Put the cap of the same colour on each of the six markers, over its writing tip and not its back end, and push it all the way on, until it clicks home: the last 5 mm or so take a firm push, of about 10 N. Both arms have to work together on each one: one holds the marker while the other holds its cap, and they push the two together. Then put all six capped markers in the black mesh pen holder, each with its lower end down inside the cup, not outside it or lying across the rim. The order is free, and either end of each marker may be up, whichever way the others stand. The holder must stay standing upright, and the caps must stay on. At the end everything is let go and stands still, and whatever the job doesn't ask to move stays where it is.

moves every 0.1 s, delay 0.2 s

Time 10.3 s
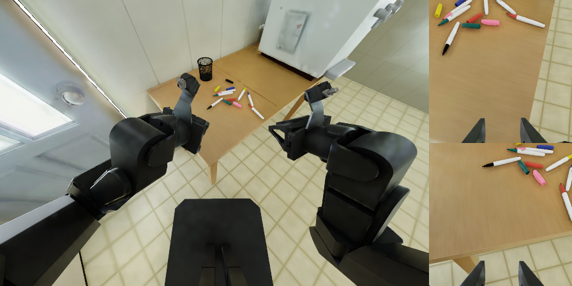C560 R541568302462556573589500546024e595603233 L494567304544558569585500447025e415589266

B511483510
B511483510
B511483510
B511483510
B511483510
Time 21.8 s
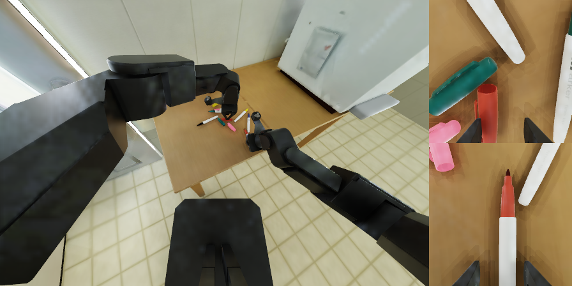C560 R541615319485586548596501530018e611585255 L518614353500600501504499600030e460534313

R502504501 L500511493
R502504501 L500510493
R502504501 L500510493
R502504500 L500510493
R501504500 L501510492498500500477
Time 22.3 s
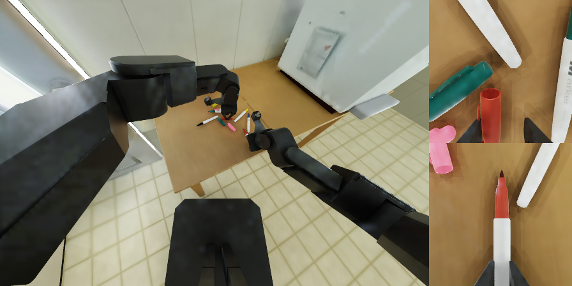C560 R541615319485587548596500529010e611585255 L517614353500600501503499600030e461535312

R501503500 L501507494498500500477
R501503500 L501503497499500500490
R501503500 L501503498
R501503500 L500502498
R501503500 L500502498
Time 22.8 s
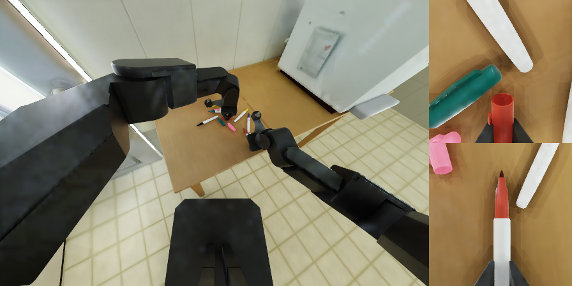C560 R541615319485587548596500529010e611585255 L517616352500600500504500600012e461536312

R501503500 L500503498
R501503500 L500503498
R501503500 L500503498
R501503500 L500502498
R501503500 L500503498
R501503500 L500502498
R501503500 L500502498
R501503500 L500502498
R502496497 L500494498
R502489494 L501485498
R497480491504499504500 L502472497498497492490
R491472491510498509500 L503461499496493486490
R481472489515499516500 L497459501494487480490
R472478487519500521500e497515467 L500458502493483474490
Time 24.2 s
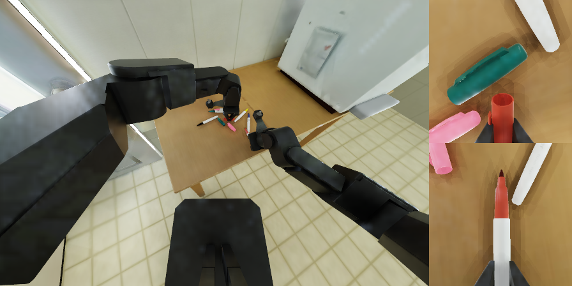C560 R541609319483583552596502529010e611586252 L520611347509599492498508600012e455536312

R468483485520502523500e487522460 L502459495491483471490
R463483486520504525500 L502465491489483470490
R464483488518506525500 L502469487488483470490
R468483490517508523500 L502467489489482471490
R478485497512507517500 L502463489490483471490
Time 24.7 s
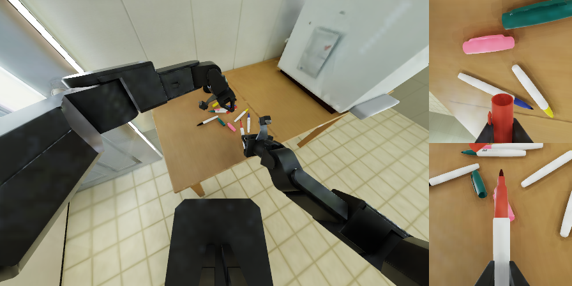C560 R527600316462545581592527528010e606594237 L522595346560579487473535590012e433542307

R485491500505505512500 L502463488490483471490
R495491506503504506500 L501465488490483471490
R498494504500501503500 L501465487491484471490
R499495502 L500474486494488478490
R501496502 L499481483496492485490e485514483
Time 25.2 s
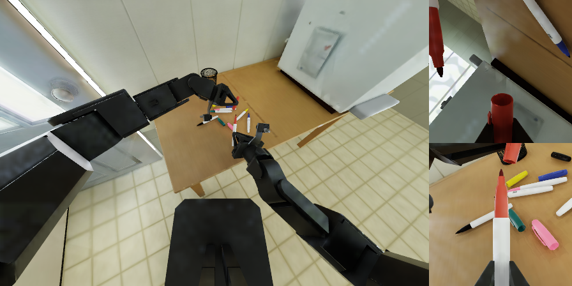C560 R520595316462527588588539526010e596600229 L524580342594535503472569567012e418555296

R500496501 L498488487498496492490e489505490
R500496501 L496493489
R500495501 L496494496
R500495501 L496494499
R500495501 L496493501
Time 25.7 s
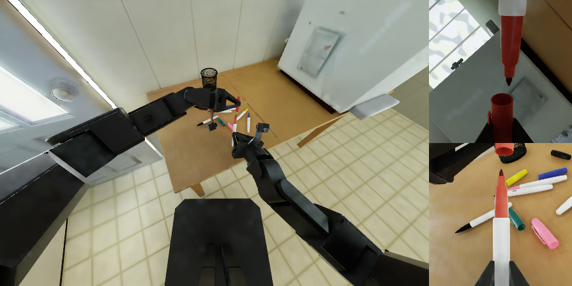C560 R521595316462528588588540525010e596600229 L525578337597522509477576561012e414562290

R499496501 L496494501
R499497500 L496493501
R499498500 L496493501
L497494501
L498495502
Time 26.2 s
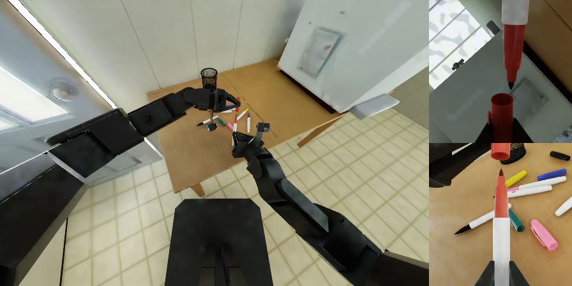C560 R521595317462528588588540525010e596600229 L524578336597522508477576561012e414562289

L499496502
L499497502
L499497501
L500498501
L500498501
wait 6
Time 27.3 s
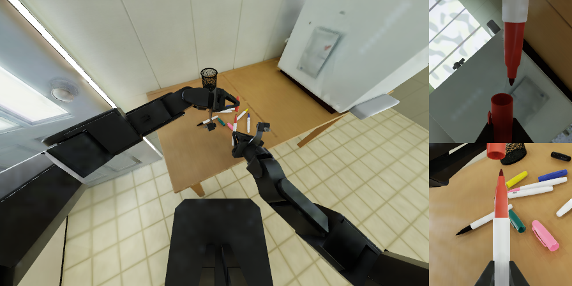C560 R521595317462527589588540525010e596600229 L524577336597522509477575562011e413562289

hold
L501502502
L501505504
L501505503
L499506505
L500504502
L500504503
R501498501501501500500 L500504502
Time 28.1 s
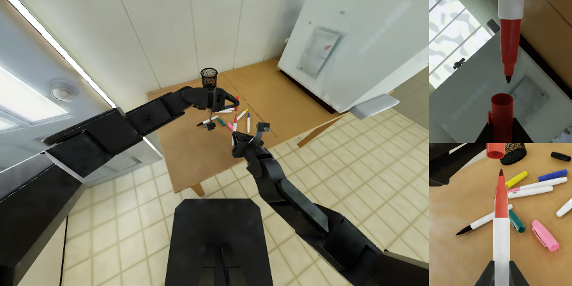C560 R521595317462527589588540525010e596600230 L524577337597522509478575563011e413562289

R501497503 L500504503
R501496504 L501503501
R502495506 L502502500
R502495506 L502501499
R501495506 L502501499
R501495505
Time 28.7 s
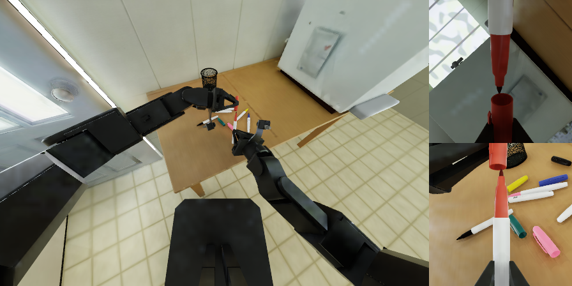C560 R521593319462526589588540525010e595600231 L523578337597522509477575562011e413562289

R501495505
R501496506
R500496506
R501498504
R501499503
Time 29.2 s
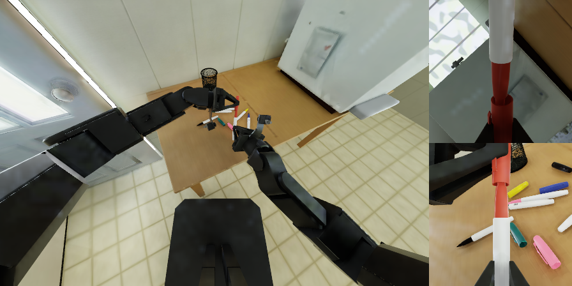C560 R521591321462527589588540525010e595600234 L524578337597522509477575562011e413562289

R501501501
R501502501
R501501501
R501502501
R501501501
R501502501
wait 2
R501498503 L499503498
R501497505 L499505495
R501496506 L500505494
R500495505 L500504492
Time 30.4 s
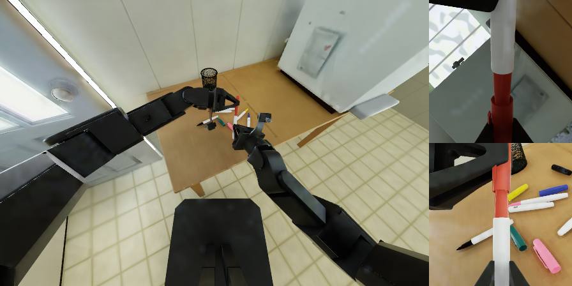C560 R521590322463526589588540525010e595600235 L524578337597522510477574563011e414562289

R500495506 L499506491
R500495505 L499507489
R500496505 L499509488
R500496505 L499510486
R501494506 L499510485
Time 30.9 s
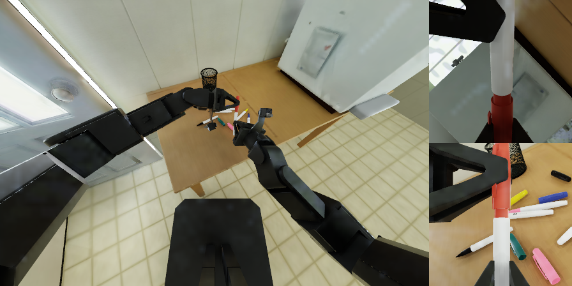C560 R521588324463527589588540525010e594600238 L524578337597521511477574563011e413562289

R501492508 L500512482498503500490
R502491510 L501514480498503500490
R503490510 L502515479498503500490
R503490509 L502515478498503500490
R504488511 L503516475497504500490
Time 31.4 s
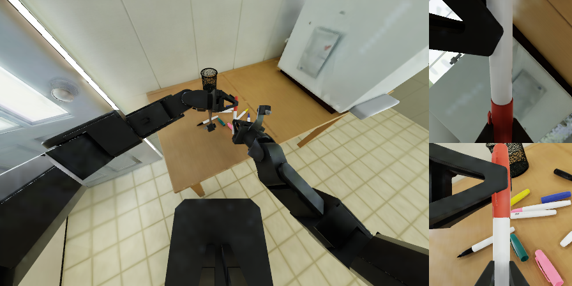C560 R520588325461529588588540526010e594600240 L523578338597521514476573563011e412563288

R505487512 L503517474497505501490
R506485514503502501500 L504518471497505501490
R507484515503502500491 L505520468496505501490
R500500500500500500491 L500500500500500500490
R500500500500500500491 L500500500500500500490
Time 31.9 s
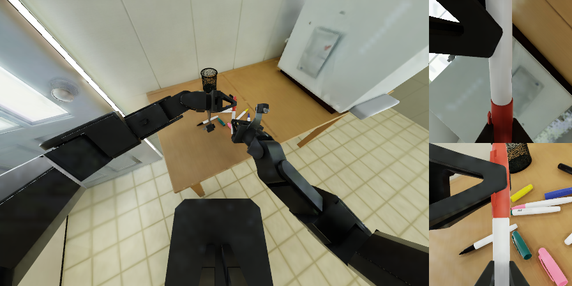C560 R519588326459532585587541526010e594600242 L521579338597520517474573563011e411563287

L500503498
L500502497
L501502497
L501502496
R501500500500500500515 L501502497
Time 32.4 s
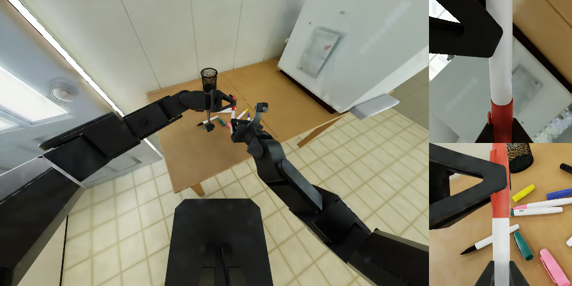C560 R519588326459531586587541527010e594599242 L521578338597520516474572564011e411563287

R502500501500500500515 L501502497
R501500500500500500512 L501502497
R499501499 L501501497
R498501498 L501501498
R498502498 L501501498
R498501498 L501501498
R502498496 L500501498
R504494494
R507491492 L496496515503496502490
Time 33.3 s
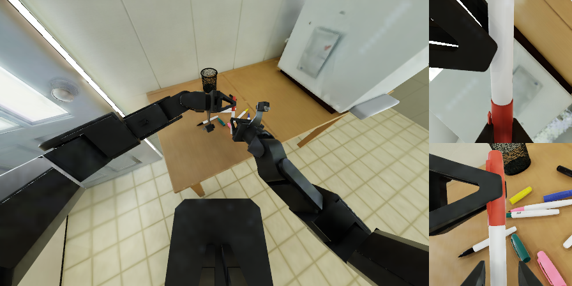C560 R520587327460531586587541526023e594599242 L521579338597520516474573564011e411563287

R510491491501499498500 L491491531506493504490
R514487504503495495500 L484482552510489506490
R518483518504492492500 L478475572514485509490
R524479544506490488500 L478469578516484509490
R523479560508488486500 L480469576517484508490
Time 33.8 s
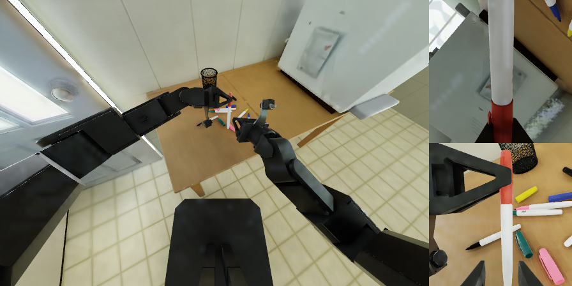C560 R523582326453532582586537535023e601593247 L515578353591528531458562567011e412559290

R529485570507490483500 L480471574518485509490
R530490570505489483500 L477473575518485510490
R529490568505490485500e513461540 L476472576519486509490
R530493566504493486500e506464537 L477474575519486510490
R523499549501496491500 L477482570517486510490
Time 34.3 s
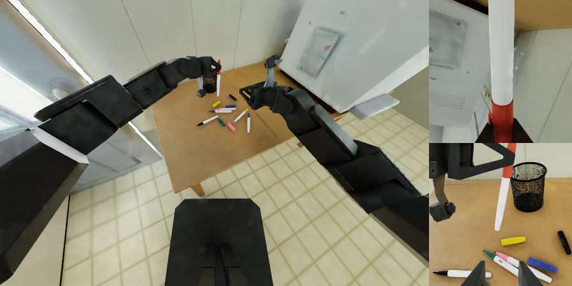C560 R529569354437533571577509564023e613575267 L505566388575526561434529569011e420547300

R520501536500499493500 L478484564517488509490
R511507516499499496500 L480502546512490507490
R508510507498501498500 L482518530506492505490
R505506502 L486534513502496503490
R504505502 L490541505499497501490
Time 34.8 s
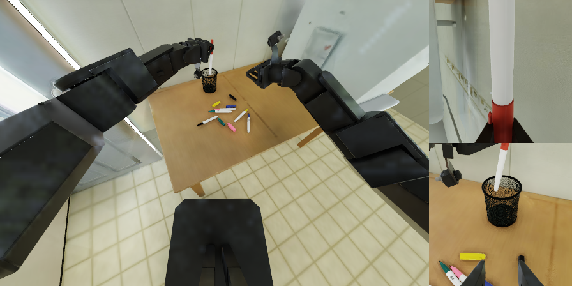C560 R534567368436537568573500569023e614565277 L498565412561516578421502561011e434539308

R504505502 L494541501
R504503502 L496539500
R503501501 L497523502
L496512503
L497505502e507495503
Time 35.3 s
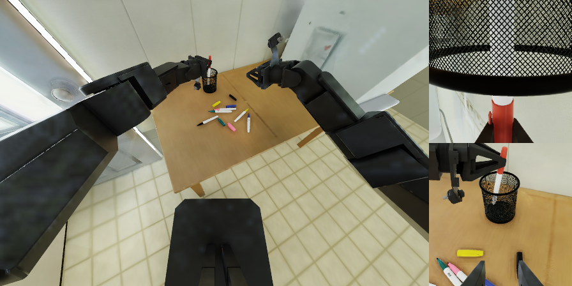C560 R536568369437538568573500568023e614565277 L496581413559517579420502560011e441542309

L498503501e505495502
L499500502501501503515
L498493504502499500515
L497492505501498501512
L501492503
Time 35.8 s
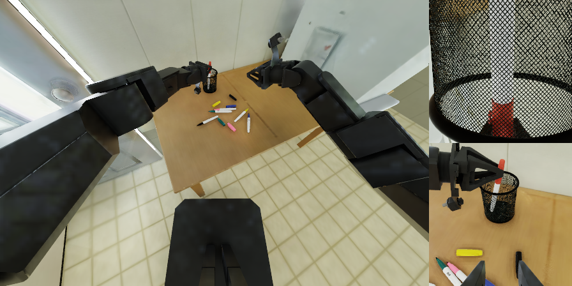C560 R536568369437538568573500568023e614565277 L495585413559518579420502559023e444542310

L503491502
L499492504
L500495502
L497494497
L494491492
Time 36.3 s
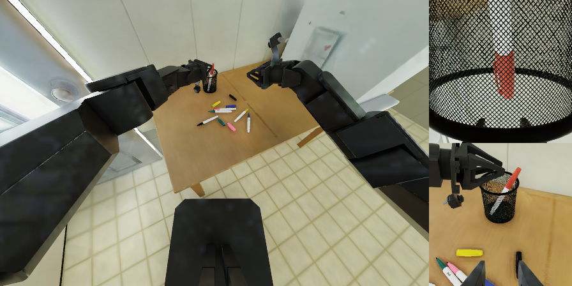C560 R536568369437538568573500568023e614565277 L496583413559518579420501560024e441542309

L492480480
L486475475
L495470457501503497500
L504473444500504497500
L514480431499507497500
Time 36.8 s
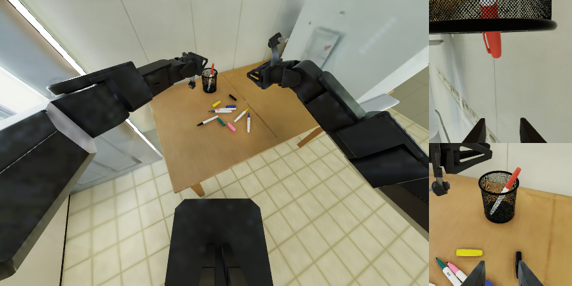C560 R536568369437538568573500568023e614565277 L488571407554518582417497555024e425541304

L514484430499505497500
L512489444499505497500
L511494458499505498500
L504501479
L501505489
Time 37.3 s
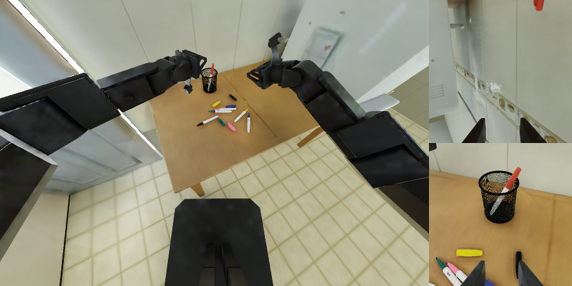C560 R536568369437538568573500568023e614565277 L491562383558516580419499559024e407541295

L497509496
L497510496
L497507497
L499503499
hold
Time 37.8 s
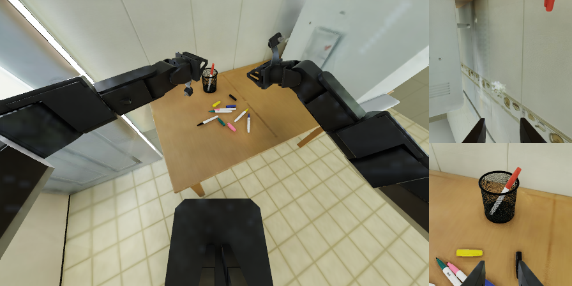C560 R536568369437538568573500568023e614565277 L492562380559517579420500560024e405542293

hold
R498517508496501497512 L499503499494499493500
R496533515492502493512 L498506499488498486500
R492553525487503489506 L497509498483497480507
R486564530484502487500 L497510499478495475507
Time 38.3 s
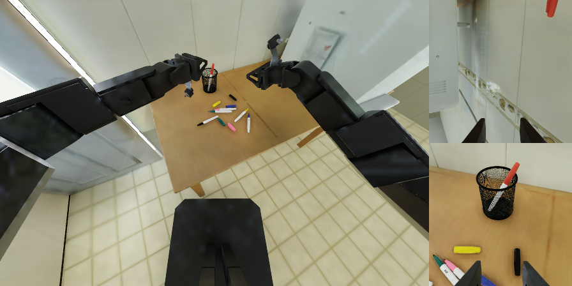C560 R537572370439542567574500567032e613564279 L491563379560518578420510559024e405544292

R487567533483503487500 L496509501478493474500
R492566533484504487500 L496508502478492473500
R495551524488503490500 L499508502479491473500
R497537516491503493500 L498509502479490474500
R499519508496502496500 L496510502478488474500
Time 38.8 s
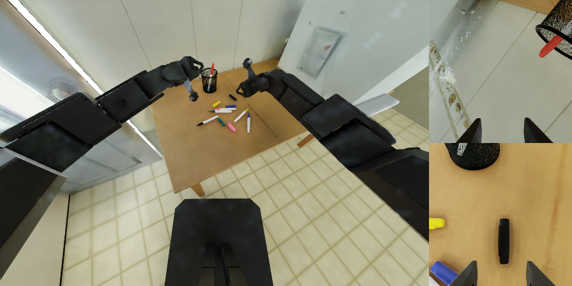C560 R532603385455571554577501564035e598562293 L487568379559521578435571529030e405555287

R498507503 L496509502478487475500
R495502500 L499508501479487476500
R494501500 L499510501478485476500
R495501499 L500513500477484477500
R494500499 L500515499477484478500
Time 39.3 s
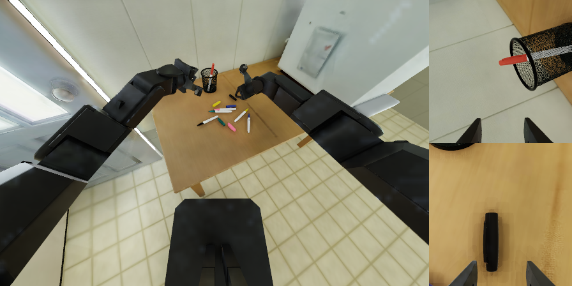C560 R533607387458574552578500562035e593561296 L481575380548532582474594478030e410567283

R493500499 L501518497476483480500
R495500499 L501523497474483482500
R497500499 L506527494472483482500
L507529491471482483500
L515530484469483485500
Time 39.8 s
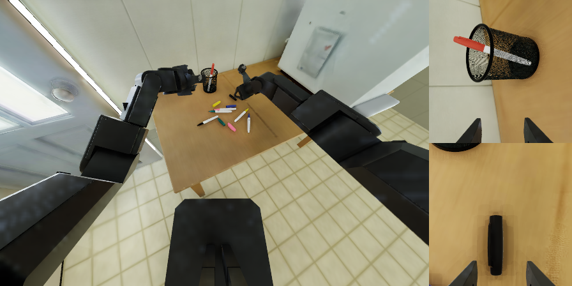C560 R532607387458574552578500563035e592561296 L479584377536555575518575437030e427580280

L520532479467485487500
L529530474467487490500
L533532468465488494500
L538529464467492499500
L541526461468496503500e414452536
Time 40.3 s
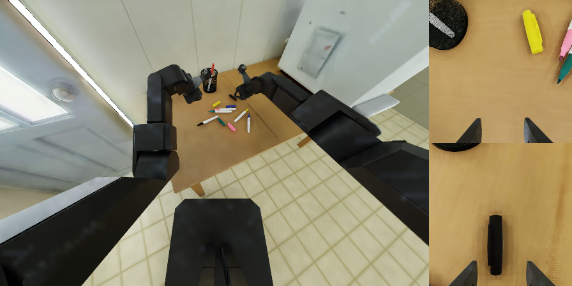C560 R532607387458574552578500563035e592561296 L485598365527586543550526418030e446586281

L506534463473500521500e407434546
L500527469478500521500e438430546
L500517481487501516500e472452531
L497509494497503510500
hold
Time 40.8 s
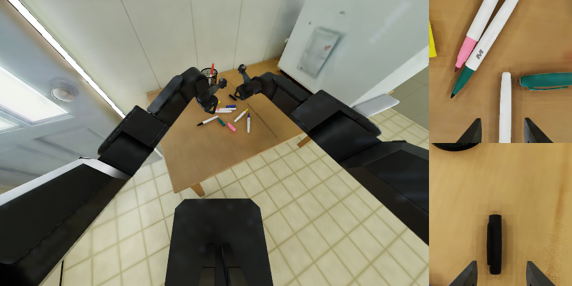C560 R532607387458574552578500563035e592561296 L498606351520597512553499415030e432573290

L500499503
L500499503
L500499503
L500498504
L500497503
L501498502
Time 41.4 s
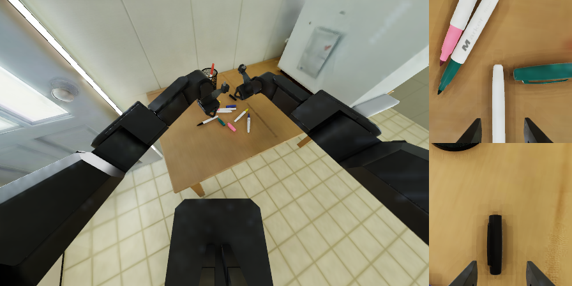C560 R532607387458574552578500563035e592561296 L498607351519598510552499415030e430569293

hold
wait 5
R495504502500498500500 L502510498
R489509504500496499500 L504520497499501502500
R488514507 L501525496498501503500e499494504
R489513509 L503523496e498492505
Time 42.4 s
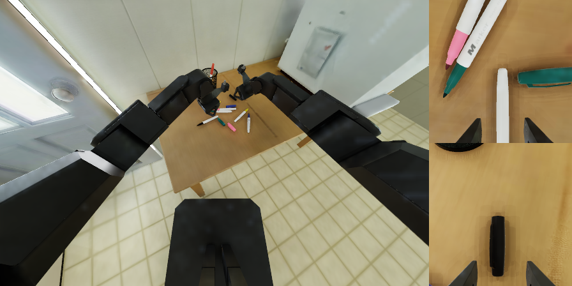C560 R530609387457574551576499565035e591561297 L498608352519598511552500415030e431568294

R495512507 L497515500
R499512505 L491510505
R501510504499501500500 L492511504501498501500
R500507505 L494510504e494490505
R499503504 L495508501e494490505
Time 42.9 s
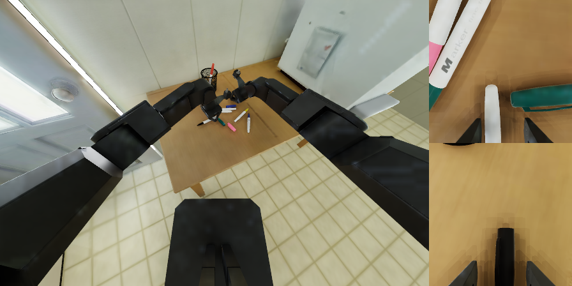C560 R528615390457575550576500565035e585560300 L501615351519598510551499414030e431566295

R498503502 L491504502
R498502500 L495504499
R498502500 L496504499
R498502500 L496504500
R498502500499500500472 L496504500500499501475
R498502500499500500472 L496504500500499501475
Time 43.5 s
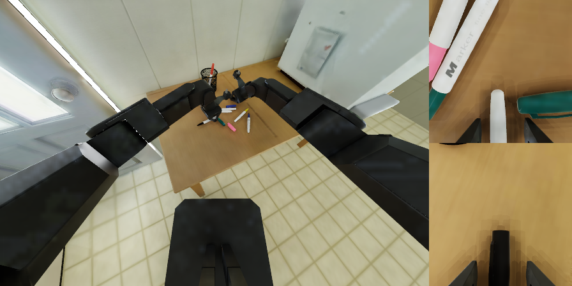C560 R528615391456574551576500565035e584559300 L501616352520597510551499414030e431564297

R501503500499501500486 L497504498499499500488
R501503499 L498503498
R501503499 L498502499
R501502499 L498502499
L498502499
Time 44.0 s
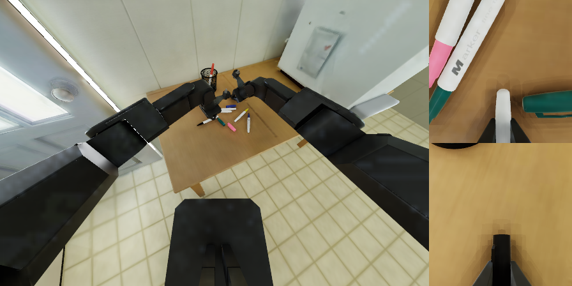C560 R527615391456574551576500565012e583559301 L500616352519598511552500414009e430564297

L498502499
L498502499
L498502499
L498502499
L499502499
L499502499
L499502498
L499502499
R504494496 L499493498
R507486493 L498482498
R505478479504503505490 L504463499503498492491
R502469470507506510490 L516443501506495483491e481486501
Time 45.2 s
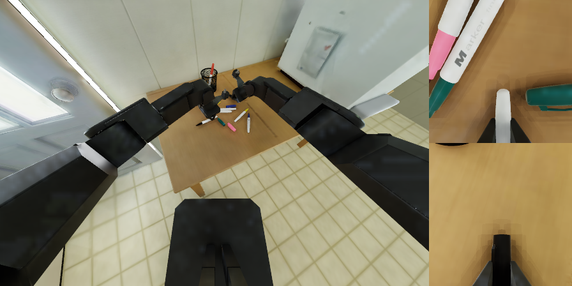C560 R528615389459577549576500565012e586562297 L497616351516598509553499416009e428564296

R487467447512508517490 L527428502508491474491e481490498
R479464438516512520490 L528420506511489471491
R473463425517513523490 L534412505510486466491
R475460418519516525490 L534417499507485465491
R478458416519517526490e488559415 L534426495505486466491
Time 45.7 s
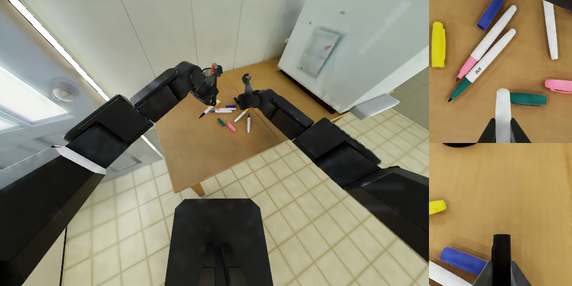C560 R529607369459559570589511543012e597579275 L503585355551582527570479431009e422564292

R477459417518516526490e474554414 L537425495505487467491
R474460425516515526490 L534438493504492475491
R480461433516514524490 L526453491503496482491
R489465454512511518490 L529485494502498490491
R494474470507508513490 L539507493502502496491
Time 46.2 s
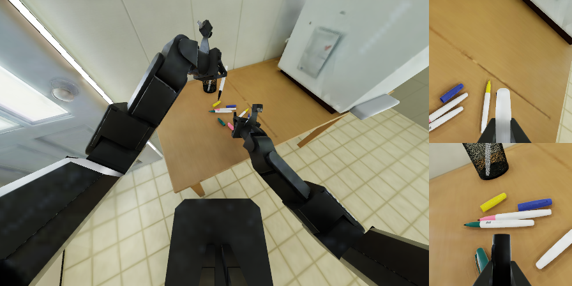C560 R522594332472520594591537519012e589601240 L512559356572552546570449450009e428573289

R499474493507505507490 L543521489501503499491
R499480501504501504490 L538526489
R501488502 L524518488
R501488501503500501490 L514507489
R501489501 L509495494
